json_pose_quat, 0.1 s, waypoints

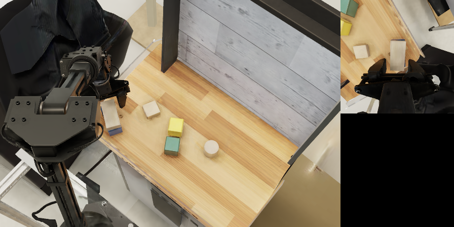R 235 154 58, -6 -10 -99, -80 60 -1, 42. Camera 11 -162 882, 31 22 -92, 58 -81 0
{"arm": {"position": [0.235, 0.154, 0.058], "rotation": [0.048, 0.447, -0.893, 0.029], "gripper": 0.042}}

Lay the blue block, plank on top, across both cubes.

{"arm": {"position": [0.228, 0.149, 0.028], "rotation": [0.062, 0.442, -0.894, 0.030], "gripper": 0.041}}
